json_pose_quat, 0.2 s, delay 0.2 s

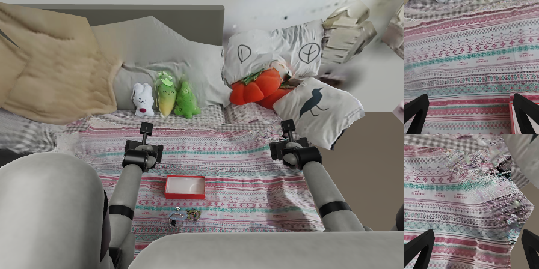R 591 -280 280, 74 -14 -66, 2 -98 22, 89. L 586 283 275, 73 13 -67, -3 -97 -22, 89. Base. Camera 65 58 901, 69 0 -72, -1 -100 0
{"right": {"position": [0.591, -0.280, 0.280], "rotation": [0.098, 0.910, 0.053, 0.401], "gripper": 0.089}, "left": {"position": [0.586, 0.283, 0.275], "rotation": [0.097, -0.911, 0.056, -0.396], "gripper": 0.089}, "base": [0.000, 0.000, 0.000]}

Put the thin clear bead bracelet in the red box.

{"base": [0.019, -0.006, 0.000]}
